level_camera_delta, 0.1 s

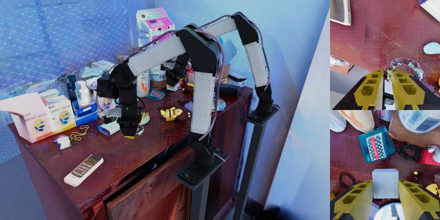R 44 491 1110, -27 95 16, 50 -1 86, 46. L -117 497 687, 0 100 0, 14 0 99, 14. Camera 564, 0 50 87, 100 0 0

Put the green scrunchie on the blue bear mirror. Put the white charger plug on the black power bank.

R533476487500488500489 L512473533500502500486
